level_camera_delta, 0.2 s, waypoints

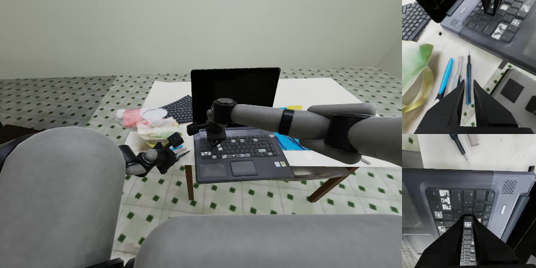R 54 517 447, -3 100 1, -8 -1 100, 16. L -102 537 389, 46 73 51, 60 17 -78, 18. Base. Camera 551, 0 72 70, 100 0 0

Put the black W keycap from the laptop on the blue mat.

R500500500500500500494 L502497498500501500501 B500500500
